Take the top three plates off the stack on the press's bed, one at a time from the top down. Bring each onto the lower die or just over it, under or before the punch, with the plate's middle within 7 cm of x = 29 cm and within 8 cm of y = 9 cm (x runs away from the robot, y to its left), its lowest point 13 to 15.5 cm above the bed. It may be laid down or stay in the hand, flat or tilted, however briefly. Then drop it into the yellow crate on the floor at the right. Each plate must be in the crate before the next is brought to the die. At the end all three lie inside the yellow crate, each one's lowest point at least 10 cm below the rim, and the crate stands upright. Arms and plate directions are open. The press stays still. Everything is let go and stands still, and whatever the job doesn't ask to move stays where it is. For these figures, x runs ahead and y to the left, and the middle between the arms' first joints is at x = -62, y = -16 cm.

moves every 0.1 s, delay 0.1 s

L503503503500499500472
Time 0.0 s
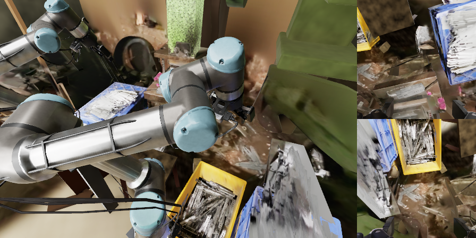C542 R546603364529588538422500562087 L402601478531587538423500564087

L507507506500499500472
L517517515501497499472
L526526524502495499490
L539539536503492499483
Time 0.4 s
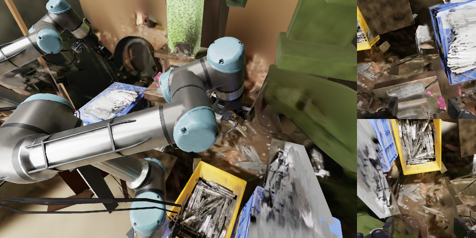C542 R546603364529588538422500562087 L404602479531587539422500563069

L549549545504490499500
L558558552504488498500
L563564557504487498500
L566567560504487498500
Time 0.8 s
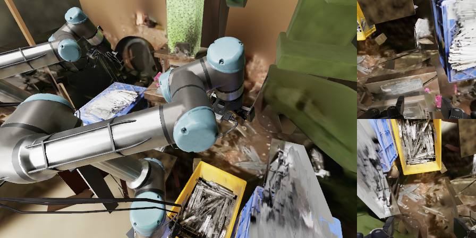C542 R546603364529588538422500562087 L415612490529585544418499557059

L568569561505487498500
L568570562505486498500
L569571562505486498500
L568571562505486497500
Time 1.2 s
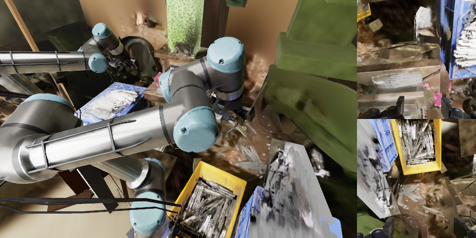C542 R546603364529588538422500562087 L431628504525583550412499547059

L569571563505486497500
L569569563505486497500
L569570563505486497500
L569570563505486497500
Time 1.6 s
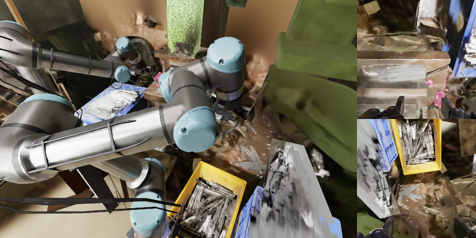C542 R546603364529588538422500562087 L447645519521580556407499536059

L569571563505487498500
L564572564504488498500
L559573565503490498500
L547568561502493499500
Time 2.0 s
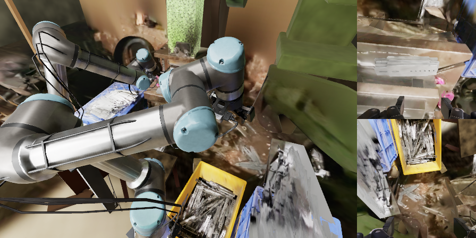C542 R546603364529588538422500562087 L464662535516578561403499526059

L537562557502495499500
L525549545501497499500
L517538535
L510525523
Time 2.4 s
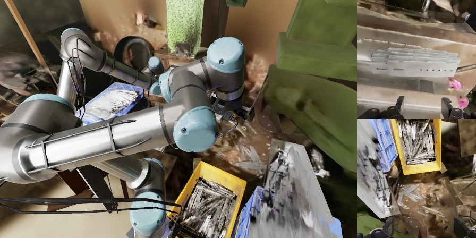C542 R546603364529588538422500562087 L474677548513577563402500521059

L506515514
L503508508
L501504504
L500502502
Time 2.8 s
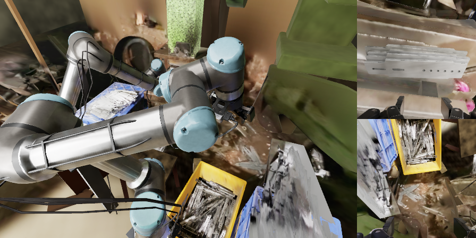C542 R546603364529588538422500562087 L476681552513577563402500520059

hold
hold
hold
hold
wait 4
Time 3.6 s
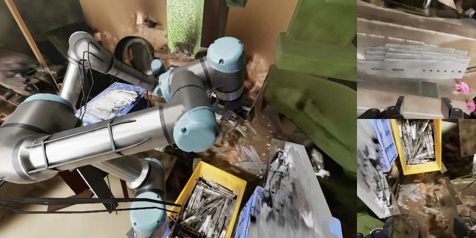C542 R546603364529588538422500562087 L476682553513577563402500520059

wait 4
L494505503
L488510505
L474521511
L461532517
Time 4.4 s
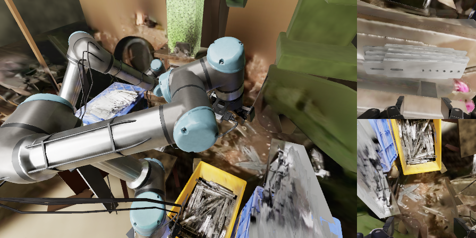C542 R546603364529588538422500562087 L475682553514577563402501520059

L453538524
L448540529
L454536531500499501500
L462531531
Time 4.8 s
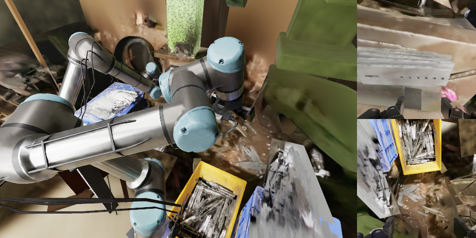C542 R546603364529588538422500562087 L465690558513577563402501520059

L475523525
L485516518
L493510512
L497506507
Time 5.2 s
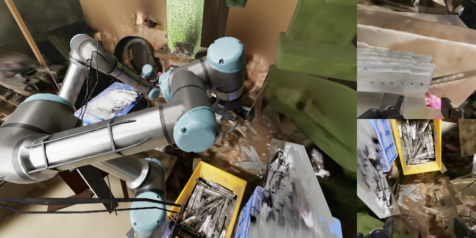C542 R546603364529588538422500562087 L457696564512577563402500520059

L499504504
L499502502
L500502501
L500501501
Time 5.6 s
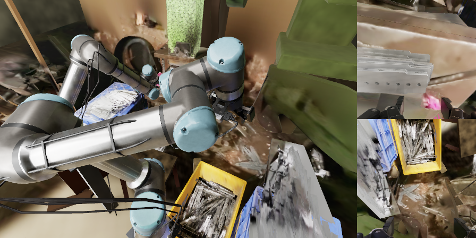C542 R546603364529588538422500562087 L457697565512577563402500519059

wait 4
L500503501
L501506502
L501507502
L501506501
L500504498
L499503494
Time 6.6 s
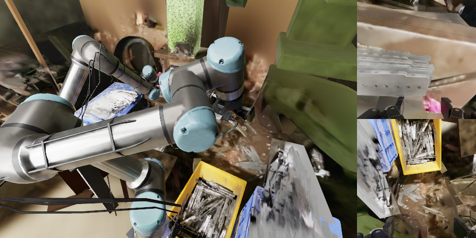C542 R546603364529588538422500562087 L457698566512577563402500520059

L498502491
L497502489
L497500488
L497499487
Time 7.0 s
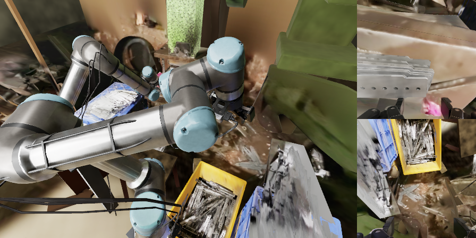C542 R546603364529588538422500562087 L457699565512577563402500520059

L498499487
L498499486
L498499486
L498499486
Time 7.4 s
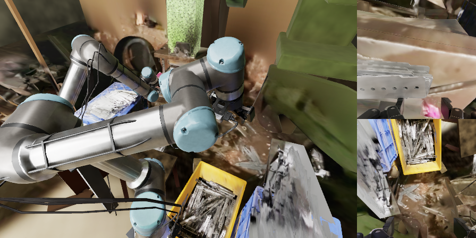C542 R546603364529588538422500562087 L456699562512577563402500520059

L498498489
L498497491
L499492494
L499487495
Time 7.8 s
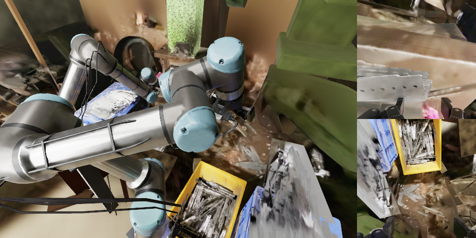C542 R546603364529588538422500562087 L456699559512577563402500520059

L501483495500503500500
L502481494500505500500
L506484492500511500500
L509489491500516500500
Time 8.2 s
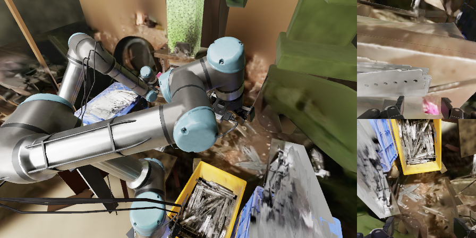C542 R546603364529588538422500562087 L456695558514577563402500521059

L513493489501523500500
L516496488501529500500
L519497486501534500500
L521497485501537500500
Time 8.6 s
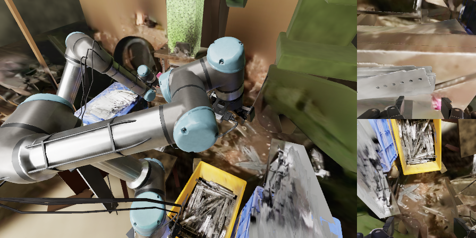C542 R546603364529588538422500562087 L459694556524577560407500538059

L521498484501538500500
L522499484501539500500
L522500483501539501500
L522499484501540500500
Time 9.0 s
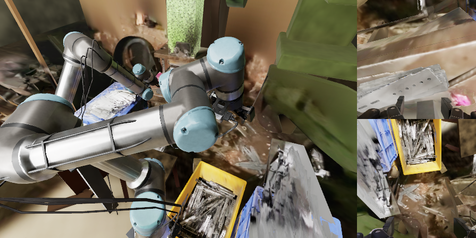C542 R546603364529588538422500562087 L464693552541576549424499565059

L522499484501539500500
L521500484501539500500
L519500486501534500500
L517500487501531500500
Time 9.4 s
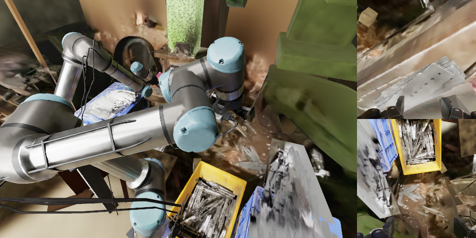C542 R546603364529588538422500562087 L469693548555576534449498586059

L513500490501523500500
L510500492501518500500
L506500495500511500500
L503500497500507500500
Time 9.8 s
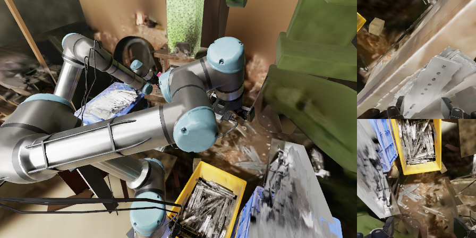C542 R546603364529588538422500562087 L473693546561576522468498595059

L502500498500503500500
hold
hold
hold
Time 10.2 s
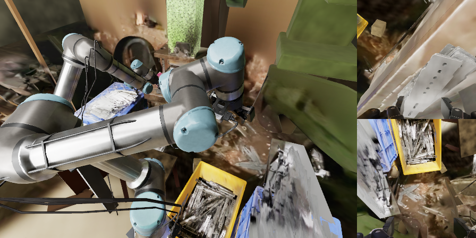C542 R546603364529588538422500562087 L474693545562576520472498596059

hold
L501504502
L503508505
L504512506500501500500
L504513508
L503513507
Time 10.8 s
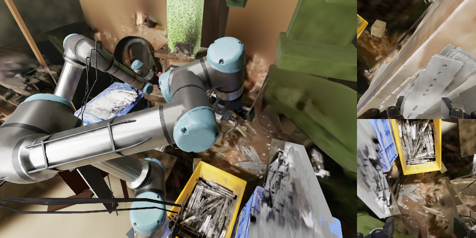C542 R546603364529588538422500562087 L474695546562576519473498596059

L502512506
L501509504
L501507503
L500504502
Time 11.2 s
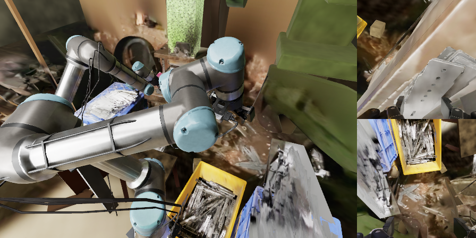C542 R546603364529588538422500562087 L475698547562576519473498596059

L500502501
hold
hold
hold
L500500501500500500484
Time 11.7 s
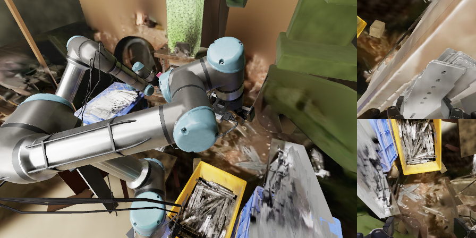C542 R546603364529588538422500562087 L475699547562576519474498596059

L500500501500500500484
L500500500500500500484
hold
L500501499500500500490
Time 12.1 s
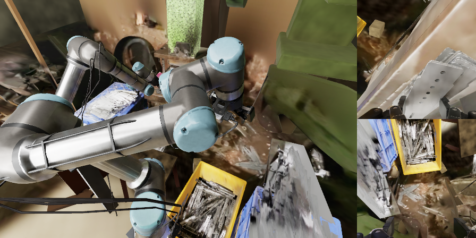C542 R546603364529588538422500562087 L475698548562576519473497596054

L500501499500500500490
L500501500500500500490
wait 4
L499499499
L499496499
L499493499
L499491499
L499489498
L499487498
L500489498
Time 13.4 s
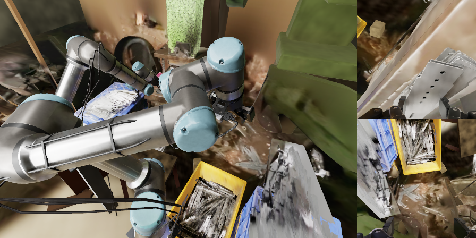C542 R546603364529588538422500562087 L475698547562576519473498596054

L500492499
L501494499
L501495500
L501496500
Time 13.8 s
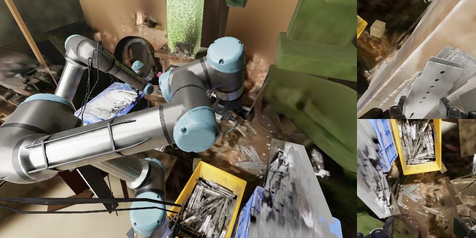C542 R546603364529588538422500562087 L475696547562576519473498596054

L500496500
L500496500
L500497500
hold
hold
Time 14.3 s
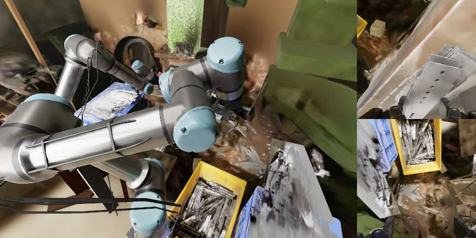C542 R546603364529588538422500562087 L475695547562576519473497596054

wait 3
L501506502
L501510503
L501512503
L501512503
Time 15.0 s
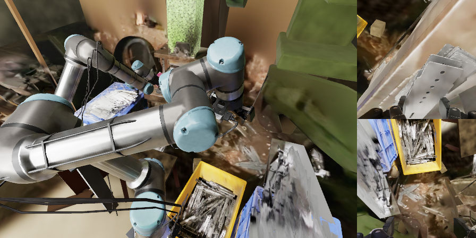C542 R546603364529588538422500562087 L475696547562576519473497596054

L501509503
L500507502
L500504502500500500514
L500503501500500500506
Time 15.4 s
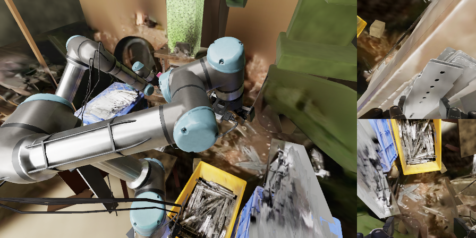C542 R546603364529588538422500562087 L475698547562576519473497596054

L500502501500500500506
L500502501500500500506
hold
hold
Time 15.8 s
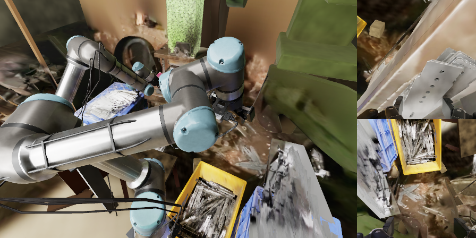C542 R546603364529588538422500562087 L475698547562576519473498596061

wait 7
L500499500500499500500
L500499500500497500500
hold
hold
